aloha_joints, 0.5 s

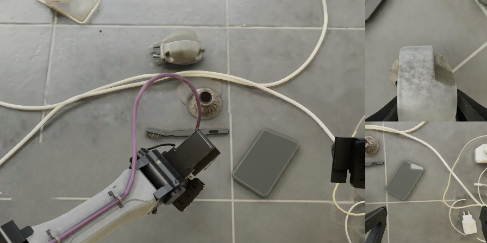R joints -13 74 91 -80 -6 -12, 269 -296 312, 46 -1 -89, 0 -100 1, 90. L joints -46 100 68 -46 -2 -6, 247 -2 85, 16 -12 -98, -64 -77 -1, 43. Camera 99 -16 949, 31 1 -95, 5 -100 0
[-0.807, 1.748, 1.182, -0.810, -0.035, -0.110, 0.48, -0.229, 1.285, 1.586, -1.397, -0.097, -0.210, 1.00]

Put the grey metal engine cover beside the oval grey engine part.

[-0.810, 1.729, 1.191, -0.802, -0.037, -0.112, 0.00, -0.229, 1.285, 1.586, -1.397, -0.097, -0.210, 1.00]
